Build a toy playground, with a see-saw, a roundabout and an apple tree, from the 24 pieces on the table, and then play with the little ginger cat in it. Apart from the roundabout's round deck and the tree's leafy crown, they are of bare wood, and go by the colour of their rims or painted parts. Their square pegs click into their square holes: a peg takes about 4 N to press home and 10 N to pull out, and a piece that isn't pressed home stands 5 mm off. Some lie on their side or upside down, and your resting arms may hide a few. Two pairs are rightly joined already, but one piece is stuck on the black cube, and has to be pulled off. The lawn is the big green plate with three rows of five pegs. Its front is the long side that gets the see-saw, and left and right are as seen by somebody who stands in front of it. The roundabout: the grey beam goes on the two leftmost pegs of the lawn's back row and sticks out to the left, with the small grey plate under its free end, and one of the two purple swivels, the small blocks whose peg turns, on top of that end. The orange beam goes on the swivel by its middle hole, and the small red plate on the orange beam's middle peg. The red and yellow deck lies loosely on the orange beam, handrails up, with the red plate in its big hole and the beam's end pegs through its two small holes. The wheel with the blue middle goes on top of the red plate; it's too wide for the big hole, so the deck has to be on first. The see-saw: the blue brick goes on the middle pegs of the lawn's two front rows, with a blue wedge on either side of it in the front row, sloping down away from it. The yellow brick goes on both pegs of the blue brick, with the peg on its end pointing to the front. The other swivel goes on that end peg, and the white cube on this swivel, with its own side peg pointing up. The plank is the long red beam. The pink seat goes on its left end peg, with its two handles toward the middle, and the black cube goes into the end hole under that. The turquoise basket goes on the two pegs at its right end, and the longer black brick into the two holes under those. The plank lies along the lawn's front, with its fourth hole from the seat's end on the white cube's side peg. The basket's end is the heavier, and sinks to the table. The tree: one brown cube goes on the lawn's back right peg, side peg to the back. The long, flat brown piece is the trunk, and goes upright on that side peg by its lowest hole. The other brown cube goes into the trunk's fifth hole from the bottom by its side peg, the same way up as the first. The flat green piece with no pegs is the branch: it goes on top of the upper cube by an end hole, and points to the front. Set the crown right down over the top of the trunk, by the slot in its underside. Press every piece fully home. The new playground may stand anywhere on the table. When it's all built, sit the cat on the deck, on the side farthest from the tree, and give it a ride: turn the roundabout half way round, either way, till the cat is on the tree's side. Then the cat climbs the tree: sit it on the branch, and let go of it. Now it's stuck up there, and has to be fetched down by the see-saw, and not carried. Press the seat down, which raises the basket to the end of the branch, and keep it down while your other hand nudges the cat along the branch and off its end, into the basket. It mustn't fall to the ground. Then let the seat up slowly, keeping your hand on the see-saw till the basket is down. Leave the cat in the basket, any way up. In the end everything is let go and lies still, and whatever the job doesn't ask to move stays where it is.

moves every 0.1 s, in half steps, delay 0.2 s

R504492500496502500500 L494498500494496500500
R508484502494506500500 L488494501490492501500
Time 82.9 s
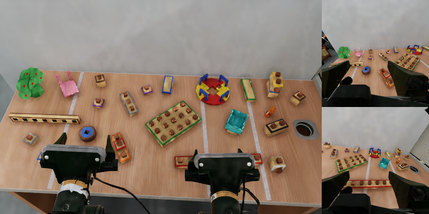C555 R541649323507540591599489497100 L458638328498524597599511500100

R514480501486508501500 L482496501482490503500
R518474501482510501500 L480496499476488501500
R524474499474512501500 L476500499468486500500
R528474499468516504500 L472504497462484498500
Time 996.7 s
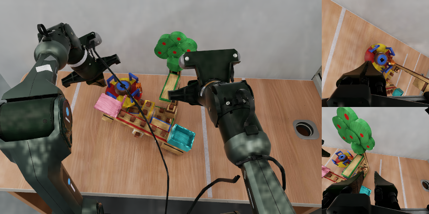C555 R527616352491569572599502511025 L461644377524594526591469527000

R488428507516500505500 L490478501
R484440509510502505500 L474480497506496506500
R477450511506502506500 L460482494510492507500
R465458518500502508500 L437488483511488513500
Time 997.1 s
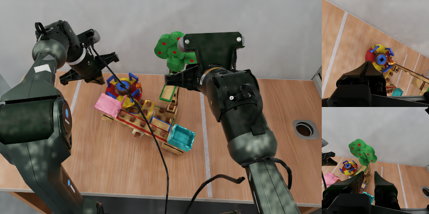C555 R525605354488562578599504512025 L459641377522593528591470527000

R459468524496502508500 L423494476513486517500
R467480520496502506500 L433500479511488515500
R461490522494504504500 L433506475509488518500
R451496525490506505500 L428510470509488520500
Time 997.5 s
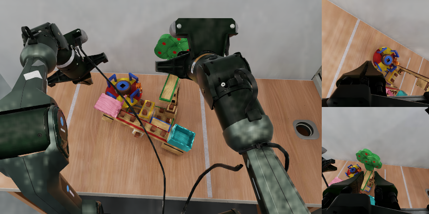C555 R518600357486562577599509511025 L449639373513593534591475533000

R445500529488506505500 L426512466509488520500
R441506529488508505500 L424512460507488522500
R439512527488508503500 L424512456507488522500
R439514527488510501500 L428512456505488522500
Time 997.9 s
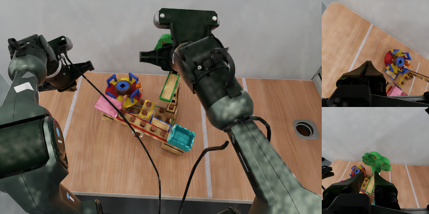C555 R510601362486567573599512508025 L438640367502592538590482539000

R437522525488510499500 L429512452505488522500
R435528525488512499500 L431512450505490524500
R445526521492510496500 L442510455505492520500
R449534519492512494500 L452508462505494518500
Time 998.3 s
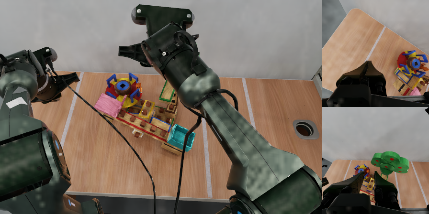C555 R498606366489573568599513502025 L427641359489591539589491546000

R449540519492512492500 L460504468505494516500
R457534516494510492500 L469504476505496514500
R465544518491510490500 L479502485503498510500
R469552520491510488500 L490502495502500506500
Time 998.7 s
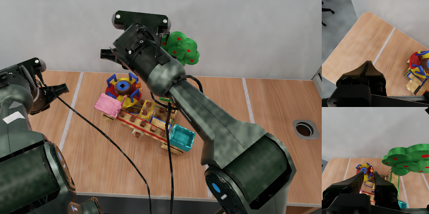C555 R489614369495577563599509496025 L421642352480589540587497549000

R479542517493510490500 L494502500
R487550517491508488500 L496502502
R493554516491508488500 L496504502
R495540514493506490500 L496504502
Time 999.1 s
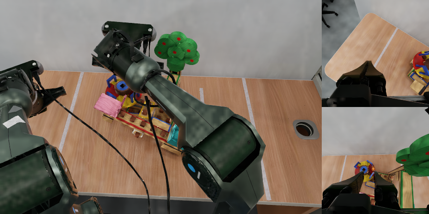C555 R485624372502581558600503492025 L420642352478589541587499550000

R501538514493506490500 L496502500
R505532514495508490500 L498502500
R507528512495506490500
R509526510495506490500
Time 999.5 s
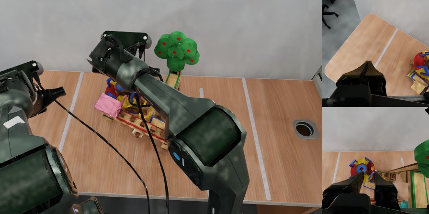C555 R484633374508584553599498490025 L419642352478588541587499549000

R508520508498504492500
R509514510498504494500
R509510510500504494500
R508508508500504494500
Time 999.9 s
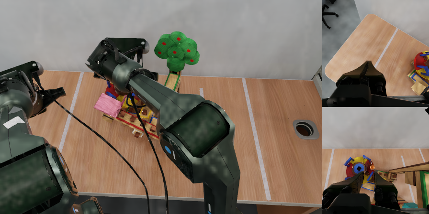C555 R484639374512586550599493489025 L419642352478588541587499549000

R508506508500504494500
R508506508500504496500
R510504507500504496500
R510498505
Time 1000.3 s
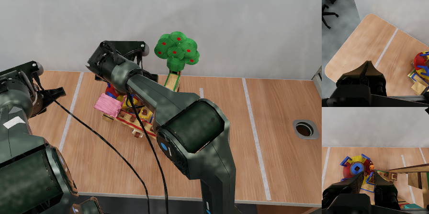C555 R484642375514587548599491488025 L419642352478588541587499549000

R506494506
R506492504
R506490504
R506490504
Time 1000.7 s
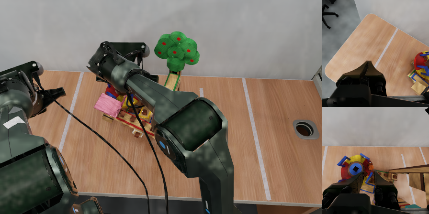C555 R485643375514587548599490488025 L419642352478588541587499549000

R506490504
R506490504
R504492502
R502496502
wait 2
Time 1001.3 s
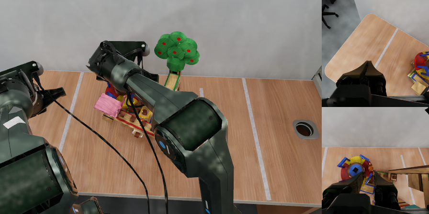C555 R485642376515586548599490487025 L419642352478588541587499549000

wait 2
R502514506
R505524512502498500500
R505530514
R503534514
R501534510
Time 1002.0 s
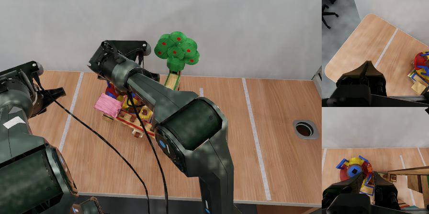C555 R486643377516586549599490486025 L419642352478588541587499549000

R500532508
R502530508
R500524506
R500524506
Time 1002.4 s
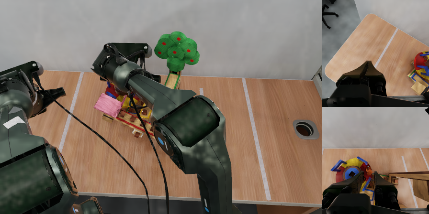C555 R486647379516585550599490486025 L419642352478588541587499549000

R500524506
R500524506
R500520502
R500516498
